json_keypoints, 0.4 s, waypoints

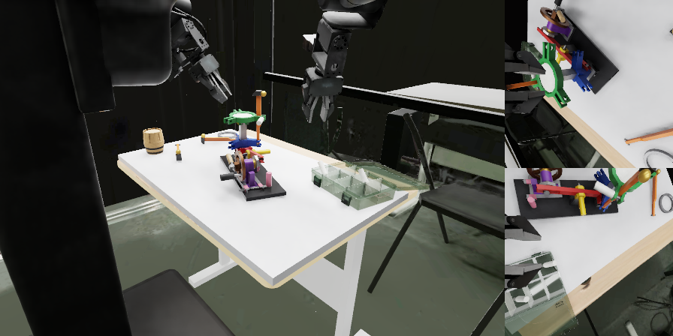R 367 -174 200, 22 30 -93, 86 -52 4, 32. L 286 125 219, 42 -41 -81, 86 46 21, 23. Camera -279 -695 402, 59 71 -40, 77 -64 0
{"right": {"points": [340.8, -209.3, 311.3, 344.5, -160.0, 198.9, 389.4, -187.0, 200.7]}, "left": {"points": [236.3, 173.4, 316.9, 305.0, 134.7, 223.8, 267.6, 114.7, 214.7]}}

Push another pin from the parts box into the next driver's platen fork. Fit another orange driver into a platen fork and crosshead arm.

{"right": {"points": [428.6, -314.2, 240.0, 413.5, -274.1, 124.9, 464.4, -288.2, 125.4]}, "left": {"points": [204.6, 218.7, 290.4, 267.6, 207.1, 186.5, 225.2, 201.4, 171.3]}}
